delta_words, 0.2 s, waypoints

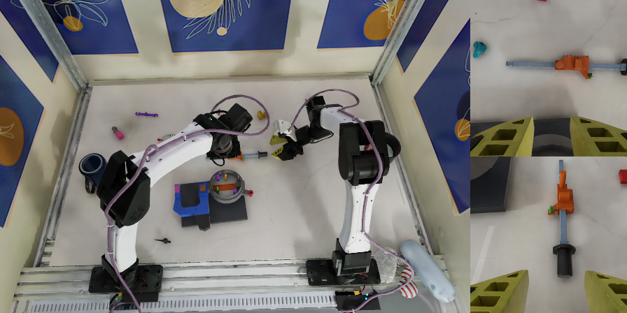R 118 915 569, -81 58 -7, -7 2 100, 39. L -44 852 521, 1 93 38, 99 -5 9, 26. Camera 977, -1 86 51, 100 1 0

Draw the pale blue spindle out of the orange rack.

R right 2 down 8 away 8 tipaway 0 open 1 L right 8 down 32 tipnear 8 cw 2 tipleft 1 open 1
